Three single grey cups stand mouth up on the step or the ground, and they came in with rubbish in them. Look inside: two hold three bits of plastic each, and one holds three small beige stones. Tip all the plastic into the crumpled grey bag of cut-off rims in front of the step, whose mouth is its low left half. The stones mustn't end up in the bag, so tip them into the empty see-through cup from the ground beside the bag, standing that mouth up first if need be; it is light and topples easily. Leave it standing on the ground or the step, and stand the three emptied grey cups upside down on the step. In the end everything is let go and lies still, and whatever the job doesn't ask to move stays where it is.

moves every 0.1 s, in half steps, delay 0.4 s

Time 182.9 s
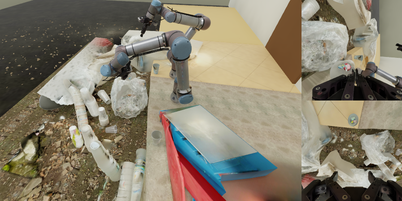C544 R478646627453588502496500400087 L458679520538554575524416548003

R484480415445542509500
R486480410442544508500
R491478410441544506500
R493480416444540503500
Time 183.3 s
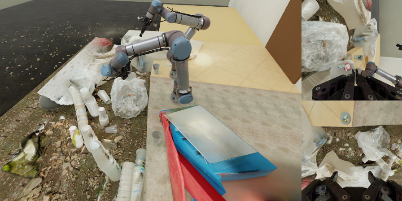C544 R476645622450586497488489401087 L458679520538554575524416548003

R496482427452532501500
R498486446462524499500
R499490463476516500500
R499494478487510499500
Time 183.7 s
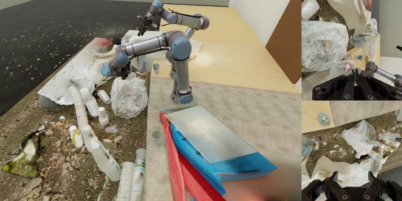C544 R475642612445583487471467410087 L458679520538554575524416548003

R500498489493504499500
R500500496
hold
hold
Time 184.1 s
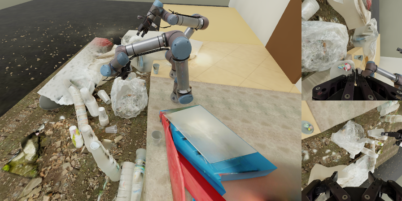C544 R474640605443580479462452421087 L458679520538554575524416548003

hold
R497500497498502501500
R491502489496504500500
R480506478489508500500
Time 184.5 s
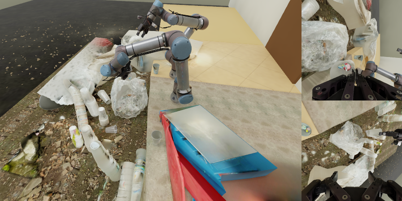C544 R474640604443580478461451422087 L458679520538554575524416548003

R469514464482512499500
R455522448475516498500
R444528433466520497500
R435536417458524494500
